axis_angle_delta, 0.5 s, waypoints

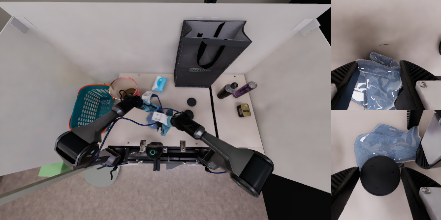R 209 3 68, 12 41 -90, 96 -29 -1, 73. L 297 49 46, 8 -37 -93, -20 -92 35, 68. Camera 110 -25 690, 28 0 -96, 1 -100 0

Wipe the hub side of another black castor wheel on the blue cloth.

right position: -1.0 -0.1 -1.2; rotation: -0.77 0.51 -0.38 1.4; gripper: 5.5
left position: -0.6 0.2 -1.2; rotation: 0.57 0.80 -0.17 2.4; gripper: 4.5
